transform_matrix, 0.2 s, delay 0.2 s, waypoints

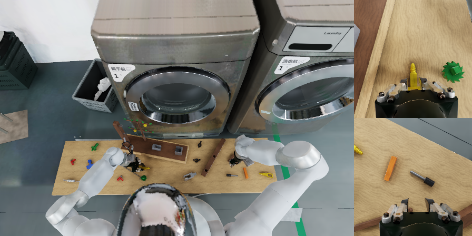R 386 -378 194, -5 0 -100, -43 90 2, 34. L 405 196 122, 1 -40 -92, -100 2 -2, 24. Camera 41 -41 1491, 47 1 -88, -3 -100 -2
right matrix: -0.900 -0.434 -0.047 0.386 -0.434 0.901 -0.005 -0.378 0.044 0.016 -0.999 0.194; gripper: 0.034
left matrix: -0.023 -1.000 0.011 0.405 -0.915 0.017 -0.402 0.196 0.402 -0.019 -0.916 0.122; gripper: 0.024

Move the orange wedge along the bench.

right matrix: -0.967 -0.246 -0.063 0.372 -0.247 0.969 -0.004 -0.425 0.062 0.012 -0.998 0.181; gripper: 0.035
left matrix: -0.023 -1.000 0.008 0.405 -0.917 0.018 -0.399 0.196 0.399 -0.017 -0.917 0.122
